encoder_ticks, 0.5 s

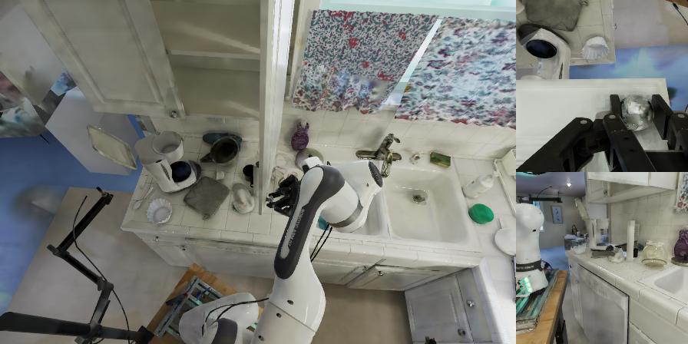R joints 48 -33 -50 -105 18 72 -98, 361 23 707, -23 65 -72, -94 -33 0, 32. Camera 5 -142 1517, 45 27 -85, 52 -85 0
2598,1669,1484,852,2253,2872,928,32

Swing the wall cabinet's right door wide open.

2621,1674,1463,862,2258,2854,918,0
